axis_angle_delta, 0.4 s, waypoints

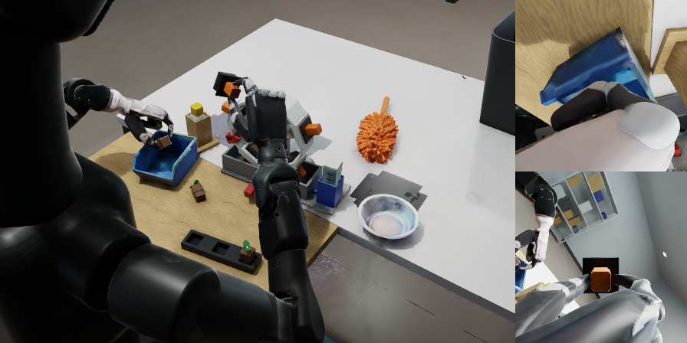R 438 29 318, 20 97 11, 38 -18 91, 19, tips -14 91 166, -12 129 173, -20 99 121, -39 101 117, -57 106 111. L 452 262 80, -13 -52 -85, 95 -31 5, 17, tips 8 103 163, 7 144 175, 24 114 117, 31 107 108, 55 106 110. Camera -214 -485 834, 62 44 -65, 57 -82 -2

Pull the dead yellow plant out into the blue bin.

right position: -0.1 -0.6 0.6; rotation: 0.31 0.63 0.71 10.0; gripper: 0.0; index: 0.0 0.0 0.0
left position: 0.1 0.2 0.7; gripper: 4.1; thumb: 0.0 -0.5 0.2; index: 0.0 0.9 0.2; little: 0.0 0.0 0.0
